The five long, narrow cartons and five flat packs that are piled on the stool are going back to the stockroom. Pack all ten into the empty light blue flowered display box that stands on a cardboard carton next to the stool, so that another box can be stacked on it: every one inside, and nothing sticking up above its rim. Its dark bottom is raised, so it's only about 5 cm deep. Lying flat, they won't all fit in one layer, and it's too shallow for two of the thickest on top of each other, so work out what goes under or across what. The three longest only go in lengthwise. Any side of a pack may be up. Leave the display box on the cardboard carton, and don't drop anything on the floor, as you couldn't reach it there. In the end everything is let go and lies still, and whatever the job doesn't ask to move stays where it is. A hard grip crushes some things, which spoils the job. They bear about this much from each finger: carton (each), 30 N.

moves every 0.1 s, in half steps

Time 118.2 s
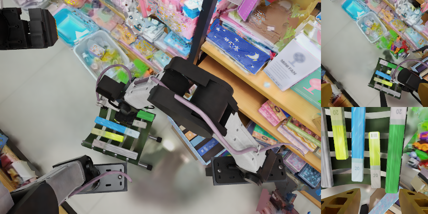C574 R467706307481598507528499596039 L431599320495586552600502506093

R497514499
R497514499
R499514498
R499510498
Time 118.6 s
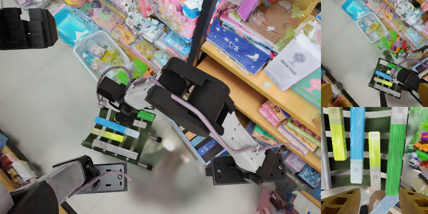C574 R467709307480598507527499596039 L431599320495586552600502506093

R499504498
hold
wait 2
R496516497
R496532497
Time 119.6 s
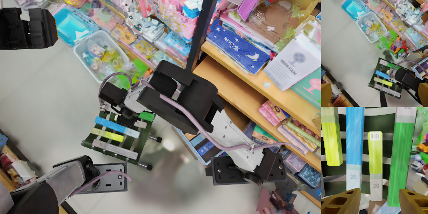C574 R466717307480598507526499596039 L431599320495586552600502506093

R498526501
R501524502
R501516502
R501508502
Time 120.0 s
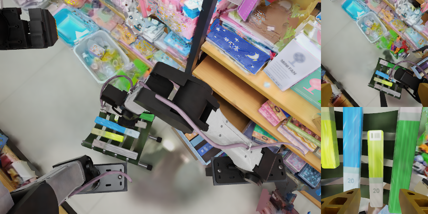C574 R467721307480598506526499597039 L431599320495586552600502506093

hold
hold
hold
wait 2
R501506502
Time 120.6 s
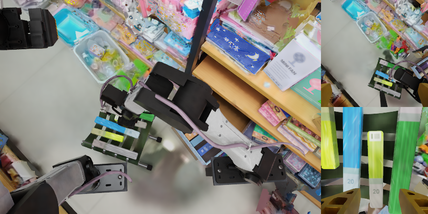C574 R466721307480598507526499597039 L431599320495586552600502506093

R501512502
R502512499
R502512499
R503512501
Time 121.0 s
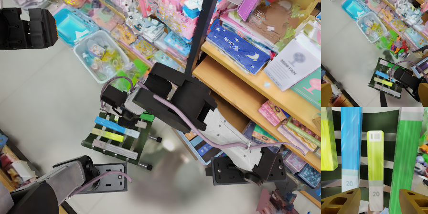C574 R466723307480598507526499597039 L431599320495586552600502506093

R501512502
R502514499
R503508501
R503504501
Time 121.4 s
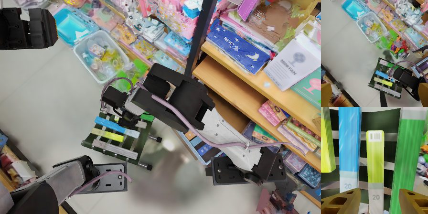C574 R466725307480598507526499597039 L431599320495586552600502506093

hold
hold
R501514502
R501530502
R505538502
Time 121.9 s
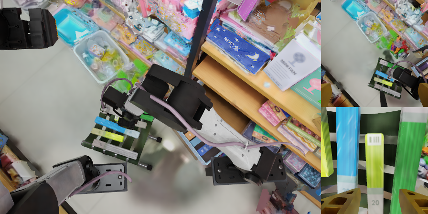C574 R466728307479598507526499597039 L431599320495586552600502506093

R509536500
R505522502
R500516504
R497514504
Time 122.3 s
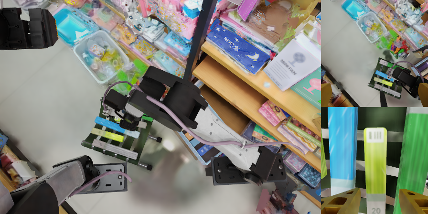C574 R466732307480598507526499597039 L431599320495586552600502506093

R501514502
R504516500
R503516501
R501512502
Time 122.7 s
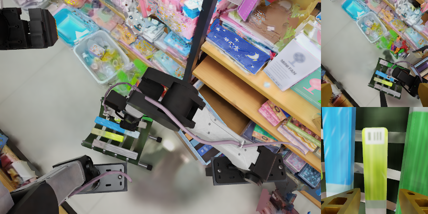C574 R466735307480598506526499597039 L431599320495586552600502506093

R503510501
R503510501
R502508504
R504506503
